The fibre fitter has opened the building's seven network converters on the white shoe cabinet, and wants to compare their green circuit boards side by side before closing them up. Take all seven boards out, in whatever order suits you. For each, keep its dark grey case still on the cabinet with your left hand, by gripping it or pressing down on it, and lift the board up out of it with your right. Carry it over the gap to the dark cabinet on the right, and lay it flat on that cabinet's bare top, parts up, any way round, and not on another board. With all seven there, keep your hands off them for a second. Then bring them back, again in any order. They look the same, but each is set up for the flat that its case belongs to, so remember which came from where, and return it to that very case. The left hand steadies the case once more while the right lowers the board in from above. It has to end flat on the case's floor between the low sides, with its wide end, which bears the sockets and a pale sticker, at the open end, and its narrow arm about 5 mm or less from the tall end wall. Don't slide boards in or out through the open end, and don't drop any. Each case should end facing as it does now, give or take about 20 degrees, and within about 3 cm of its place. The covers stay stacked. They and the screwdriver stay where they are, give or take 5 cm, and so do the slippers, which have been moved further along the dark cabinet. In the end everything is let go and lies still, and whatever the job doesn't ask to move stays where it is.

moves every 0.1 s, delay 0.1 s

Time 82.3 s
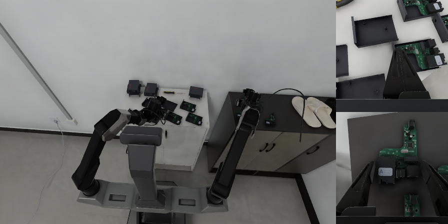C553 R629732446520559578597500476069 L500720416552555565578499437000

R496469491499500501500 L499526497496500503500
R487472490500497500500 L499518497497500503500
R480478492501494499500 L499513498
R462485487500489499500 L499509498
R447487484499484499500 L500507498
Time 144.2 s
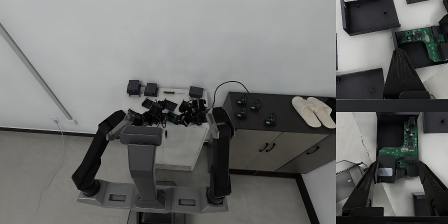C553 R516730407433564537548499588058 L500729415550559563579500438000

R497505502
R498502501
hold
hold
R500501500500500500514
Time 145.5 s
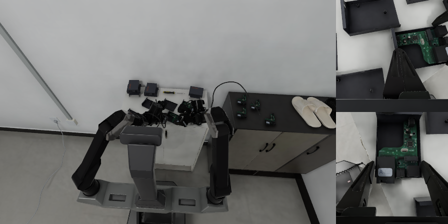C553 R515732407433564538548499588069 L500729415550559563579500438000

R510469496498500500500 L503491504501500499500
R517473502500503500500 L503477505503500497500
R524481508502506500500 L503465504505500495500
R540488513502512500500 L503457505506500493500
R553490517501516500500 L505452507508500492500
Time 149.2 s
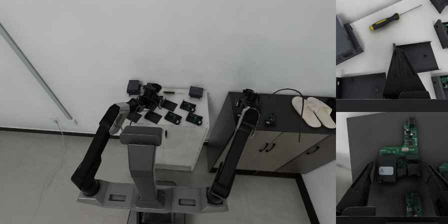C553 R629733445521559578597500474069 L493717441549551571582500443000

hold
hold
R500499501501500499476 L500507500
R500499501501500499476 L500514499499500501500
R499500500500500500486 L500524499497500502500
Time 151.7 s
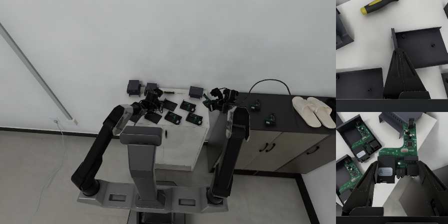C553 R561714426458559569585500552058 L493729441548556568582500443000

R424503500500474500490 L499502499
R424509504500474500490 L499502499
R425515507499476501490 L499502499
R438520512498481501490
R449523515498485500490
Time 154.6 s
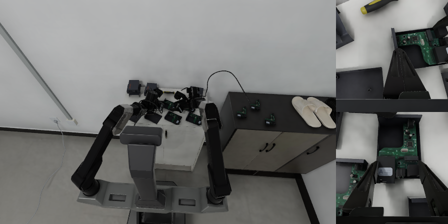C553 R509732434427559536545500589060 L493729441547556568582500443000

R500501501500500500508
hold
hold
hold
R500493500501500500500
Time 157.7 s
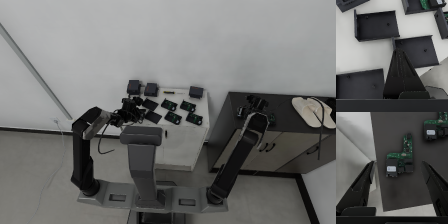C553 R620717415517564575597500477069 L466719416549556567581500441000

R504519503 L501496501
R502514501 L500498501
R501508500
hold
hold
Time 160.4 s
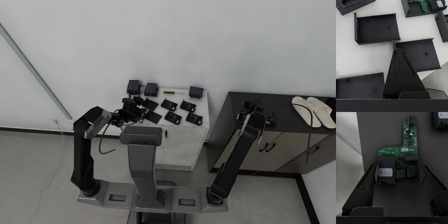C553 R622733418519564574597500476058 L467721417549556567581500441000

L499520499496500502500
R500492499501500499490 L499514498497500502500
R500484500 L499512498
R498475498 L499508498
R497467498 L499506498
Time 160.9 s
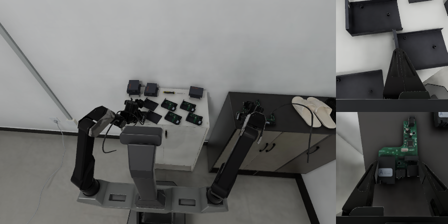C553 R622732417518565573597501476058 L467728417548560565581500441000

R489470499502497499490 L499504498
R481478500502495499490 L499503498
R463486499500491500490 L499503498
R449488497500487500490 L499504498
R436488497501483500490 L499503498
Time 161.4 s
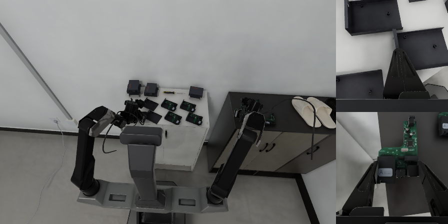C553 R615723416515565575598500481058 L467729417548559565581500441000

R430488497502481499490 L500503499
R426489497502480499490 L500502499
R425490496501479500490 L500502499
R426492496501478500490 L500502499
R426494495501479500490 L500502499
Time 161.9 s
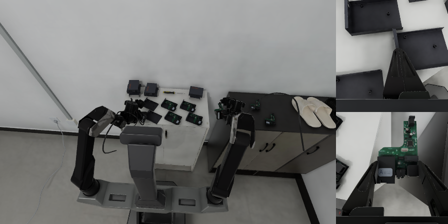C553 R579720414488565575599500515058 L467729417548559565581500441000

R426497495501479500490 L500502499
R425497495501478500490 L499502499
R425498494500478500490 L499502499
R425499494500478500490 L500502499
R425499495501478500490 L500502499
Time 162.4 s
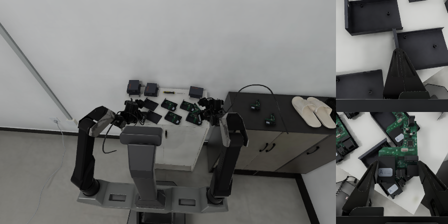C553 R544719411463565567587500549058 L467729417548559565581500441000

R425501495500478500490 L499502499
R425503494499478500490
R426503495500479500490 L500502499
R429505495500480500490
R431507494499481500490
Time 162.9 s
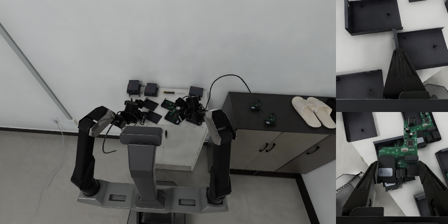C553 R513718409444564552567499574058 L467729417548559565581500441000

R445508495499486500490
R456508496499490500490
R471514498499494500490
R480519501500496500490
R488522502
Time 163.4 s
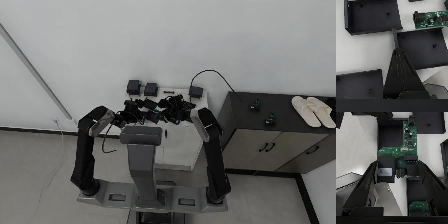C553 R488722407434564538550500587058 L467729417548559565581500441000

R492521502
R496512501
R498506500
R499501499
hold
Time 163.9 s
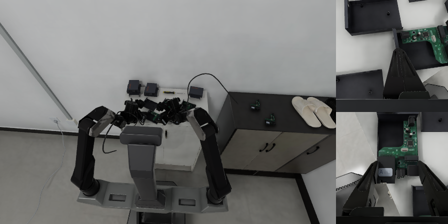C553 R485729408433565537549501587058 L467729417548559565581500441000

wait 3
R499503500
R499507501
R498510502
R496511502
R495510502
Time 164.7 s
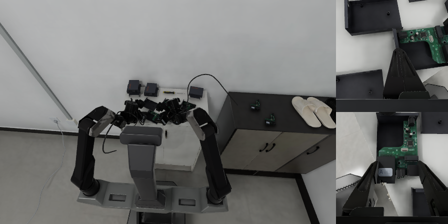C553 R484730408433564538549500587058 L467729417548559565581500441000

R495509502
R497505502
R499503502
hold
hold
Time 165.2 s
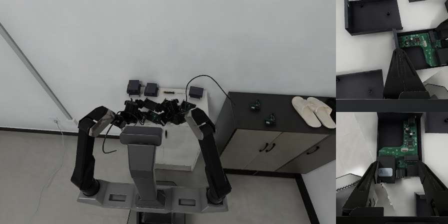C553 R483732409433564537548500588058 L467729417548559565581500441000

hold
hold
R500501500500500500514
R500501500500500500512
R500501500500500500508
hold
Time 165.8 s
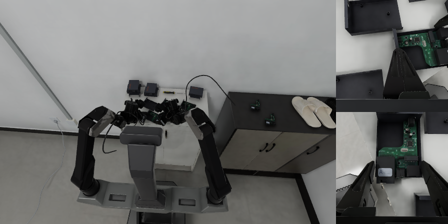C553 R483732409433564537548500588068 L467729417548559565581500441000

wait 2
R500493500501500501500
R500486500502500502500
R501477501504501502500 L501496502
R501470502506501503500 L503491505501500499500
R505467498501500501500 L503478505504500497500
R509467494496500498500 L502466505508500496500
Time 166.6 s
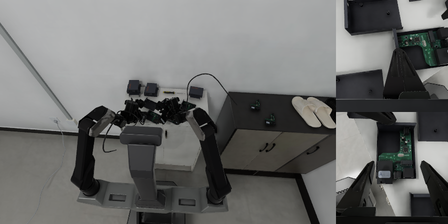C553 R483726409432562539549498587069 L467729417547561564581500441000

R516473499498502498500 L502459507509500495500
R522480504501503500500 L503455510510500494500
R539488506501507500500 L502458521510500494500
R552491506500510500500 L499463530509501495500
R564492508501514501500 L494466543508501496500
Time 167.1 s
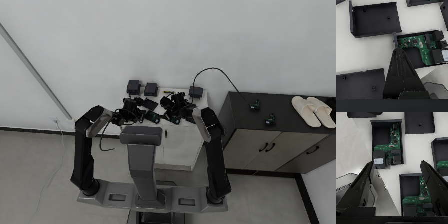C553 R494718409436565541554500584069 L466724418548560564580500440000

R571488511503516501500 L492470551507501497500
R574490510503517501500 L491472554507501497500
R575491510503517501500 L491473552508501497500
R574493509502517501500 L494474541508500497500
R575494509502518501500 L497474531508500497500
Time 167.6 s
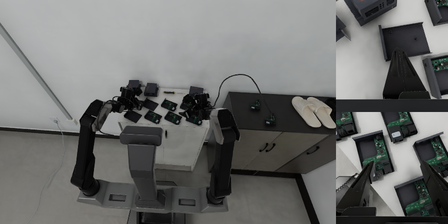C553 R527716414448563558574499567069 L461723437550561562578500437000

R575496509502518500500 L501472519508501497500
R575497508502518500500 L502471513509500497500
R574498508502518501500 L502471510509500497500
R575498508502518501500 L503472509508500496500
R575499509501518500500 L502472509508500496500
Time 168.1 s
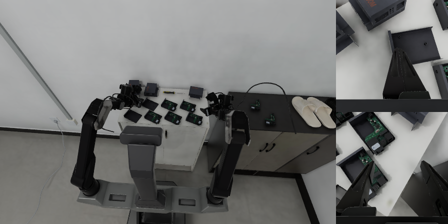C553 R559714419465561571589498545069 L460723440550561561577500437000

R575500509501518500500 L502471510509500497500
R574501509501517501500 L501478507506500498500
R575503508501517501500 L501485504504500498500
R575504508501518501500 L500494502
R574505507500518501500
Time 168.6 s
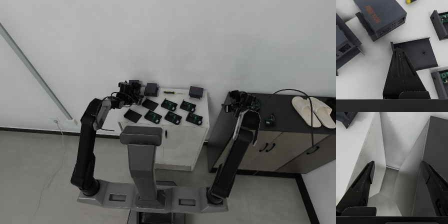C553 R597713424489557581599498515069 L461717443552556565577502437000

R574506507500517501500
R574506508501516501500
R572508507500515500500
R570510506500515501500
R557511505500512501500
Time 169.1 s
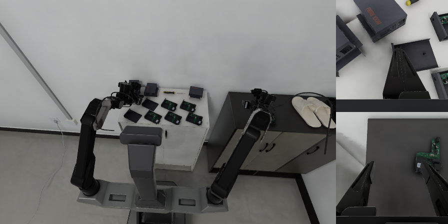C553 R632713429511555583599499487069 L461717443552555565577502437000

R546512504500509501500
R529516504499505501500
R518518504
R508521504
R504521504
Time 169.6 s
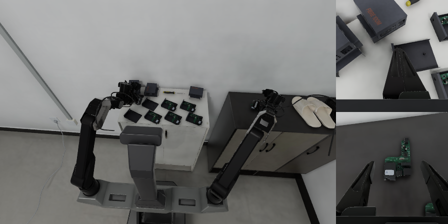C553 R648718431520555581597500476069 L461717443552555565577502437000

R502513502
R501506500
hold
hold
hold
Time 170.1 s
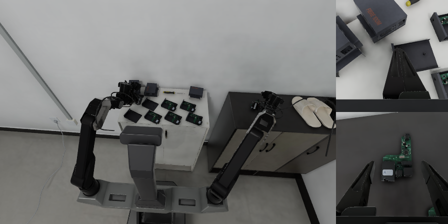C553 R649722432520556581597500476069 L461717443552555565577502437000

R500506499
R500513500
R500523502
R501530504
R501528504
R499523504
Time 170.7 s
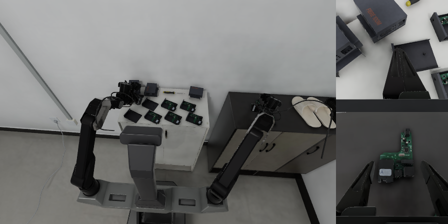C553 R650729433520555581597499476069 L461717443552555565577502437000

R499512503
R499505501
hold
hold
hold
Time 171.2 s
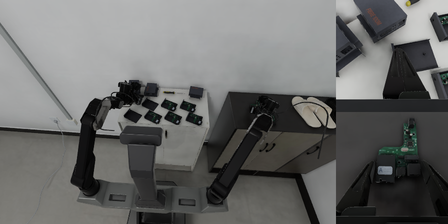C553 R650734433520556580597500476069 L461717443552555565577502437000

R500500500500501500476 L500506500499500501500
R500500501500501500476 L499513499
R499499501500500500486 L498523499497500501500
R499499500500500500487 L497533498495500502500
R500500500500500500487 L497533497494499502500
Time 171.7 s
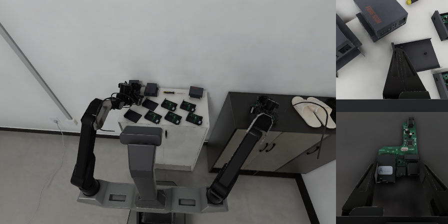C553 R650734433520556580597500476058 L461720443552555565577502437000

L498526497495500502500
R500492500 L499517498497500502500
R500484500501500499490 L499513499
R498473498 L499508499
R497465496501499500490 L499506499
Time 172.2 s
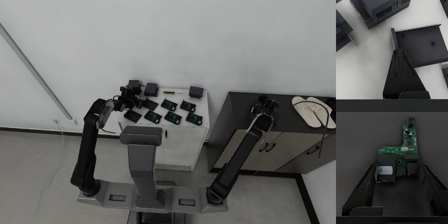C553 R649732433520557580597500476059 L460729442551560562577500437000

R487469494501498500490 L499505499
R480475493502497499490 L499505499
R460482491501492499490 L499504499
R446482491501489499490 L499504499
R434480493501486499490 L499504499
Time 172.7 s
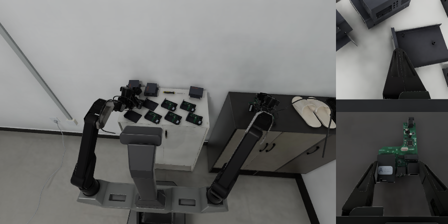C553 R638723429514557581598501482059 L460729442551559562577500437000

R428480495502485499490 L500504499
R426483496502484499490 L500504499
R425487497501483499490 L500503499
R426490499501483499490 L500503499
R425492500501483499490 L500503499
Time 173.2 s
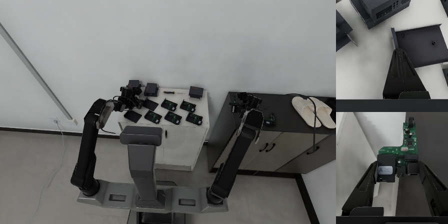C553 R604719427493557582600501508059 L460729443551559562577500437000

R425494500501483500490 L500503499
R425495500501482500490 L500503499
R425496501501482500490 L500503499
R425497501501482500490 L500503499
R425497501501482500490 L500503499
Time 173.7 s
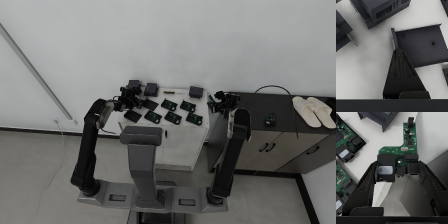C553 R568718427470557577593501536059 L460729443551559562577500437000

R425498500501482500490 L500503499
R425499500501482500490 L500502499
R424500501500482500490 L500502499
R424503501500483500490 L500502499
R424504502500483500490 L500502500
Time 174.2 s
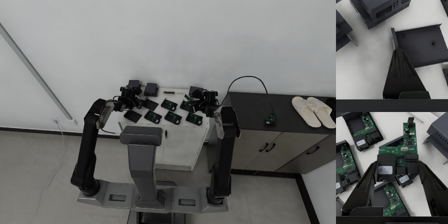C553 R533716427449555566579500562059 L460729443551559562577500437000

R425506503499483499490
R426507505500483499490
R427510507500484500490
R429513508499485500490 L500502499
R442516509499487500490
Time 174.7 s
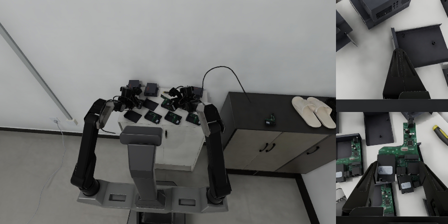C553 R498716429433555550559499580059 L460729443551559562577500437000

R454517510499490499490
R470524510499495499490
R479528509
R488529506
R492524504
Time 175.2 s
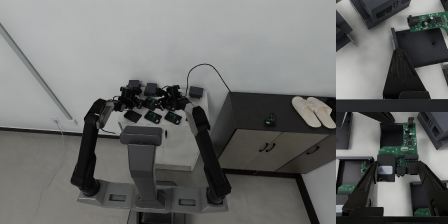C553 R480724433428555541549499587059 L460729443551559562577500437000

R497514502
R499504501
hold
hold
hold
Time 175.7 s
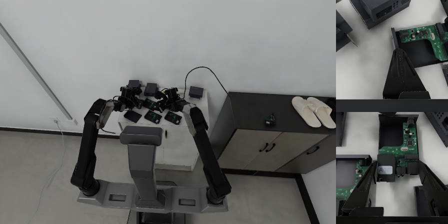C553 R479729433428556541549500587058 L460729443551559562577500437000

R500504501
R500508502
R498511502
R497512502
R496512502
R495509503
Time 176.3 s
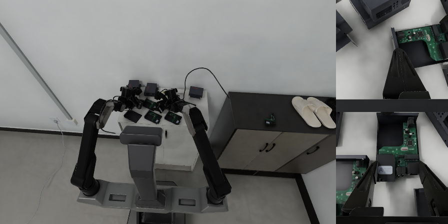C553 R478731434428556541549499587058 L460729443551559562577500437000

R496505502
R498503501
R499502500
hold
hold
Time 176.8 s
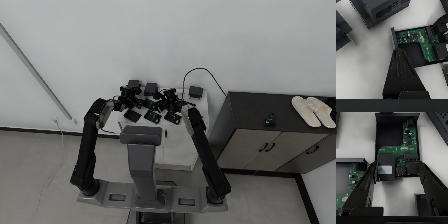C553 R477732435428555542549499587058 L460729443551559562577500437000

hold
R500501500499500500514
R500501500499500500512
R500501500500500500508
hold
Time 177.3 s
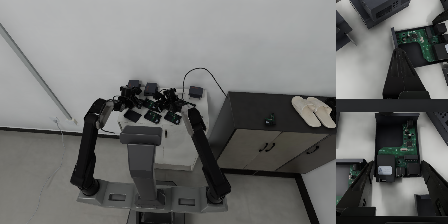C553 R476732435428555541549499587069 L460729443551559562577500437000

hold
hold
R501492500501500501500
R501485500502500501500
R501477501504501501500 L501496502
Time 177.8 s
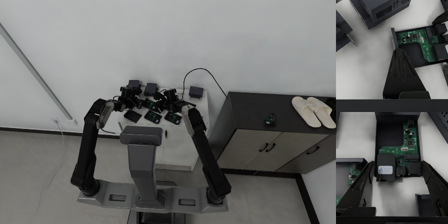C553 R477733435428555541549499587069 L460729443551559562577500437000

R502468502505501502500 L503491504501500499500
R505465498501500501500 L503477504504500498500
R508464494496500499500 L502464504507500497500
R516471496498502499500 L500457504509500497500
R523478497500503500500 L500453505511500496500
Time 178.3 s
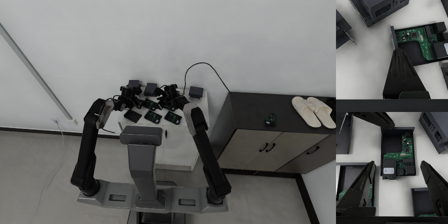C553 R478721433428556541550500587069 L460728442551561561577499437000

R542486494500507500500 L493456499510499496500
R555486492500510500500 L486464493509499497500
R569485489499513500500 L475469484508498498500
R574480489501515500500 L468470478508498498500
R577482487501515500500 L465470475508498497500
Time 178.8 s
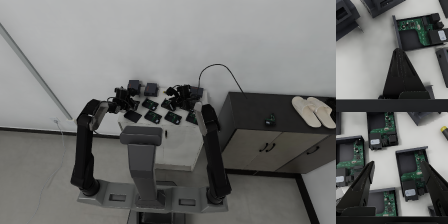C553 R501717429435558549561502579069 L453724434549560563578501438000

R577486486501515500500 L464472475508497498500
R578489487501516500500 L466476476508497498500
R578491487500517499500 L469477478508498498500
R577493486500517499500 L477478487508499499500
R577493486500516500500 L484477494508499499500
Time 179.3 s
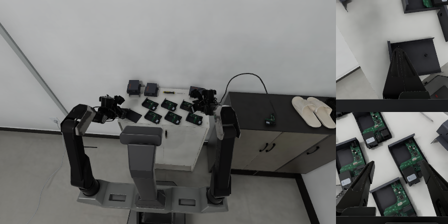C553 R537715423450560563580502561069 L436724419547560564580500440000

R577495486500516500500 L494476502509499498500
R579495486500517499500 L498475507509500498500
R577496486500516499500 L501475509509500498500
R578496486500516499500 L501475509509500498500
R578499485499517499500 L501476509509500499500
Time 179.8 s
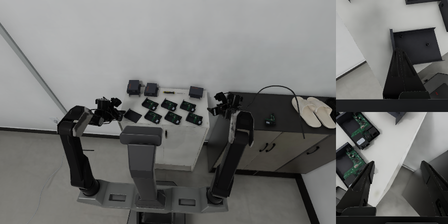C553 R573713417469560573593502538069 L433724416547560565581500441000

R578499485499517499500 L501476509508500499500
R577498485499516499500 L501481507506500499500
R578499485499516499500 L500489505504500499500
R578503485499517500500 L500494503
R578504485499516500500 L500497501
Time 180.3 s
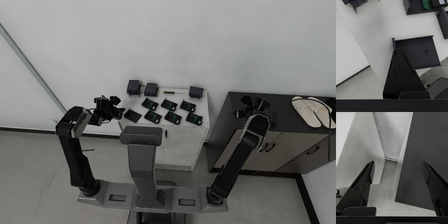C553 R609712411490562578599501512069 L433719418548556568581503441000

R577504484498516500500 L500498501
R578505484498516499500
R576506485498515499500
R574509484498514500500
R562510486499511501500
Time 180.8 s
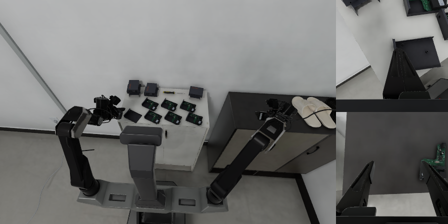C553 R645712404510563577599500487069 L433719418548555568581503441000

R551512488499509501500
R533515494499506500500
R521517498499504500500
R509519501
R505520503
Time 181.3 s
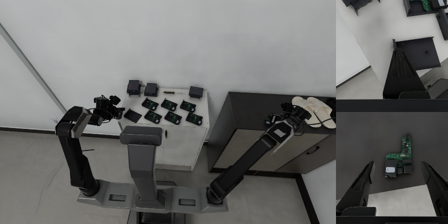C553 R663717401519564575597500476069 L433719418548555568581503441000

R502513502
R501507500
hold
hold
hold
